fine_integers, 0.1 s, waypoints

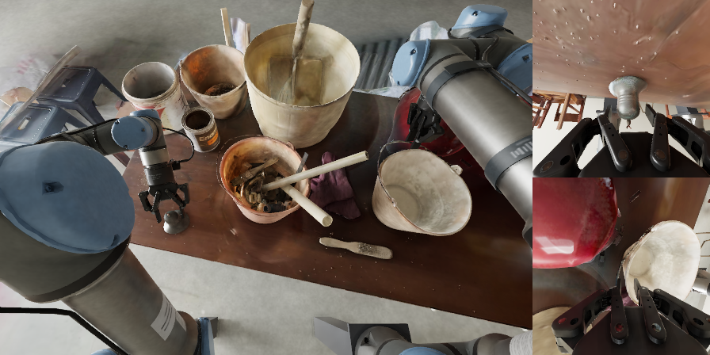R 545 -421 203, -28 -2 -96, -96 -3 28, 27. L 367 289 51, -77 -15 -62, 20 -98 -1, 67. Camera 151 1 790, 43 -1 -90, 0 -100 0
54478,-42070,20282,21005,-20211,-2736,2693,36681,28887,5082,27448,2825,-13223,6657

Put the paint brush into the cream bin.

54473,-42079,20226,20943,-20198,-2834,2679,37332,29018,7861,27395,2911,-13310,6629
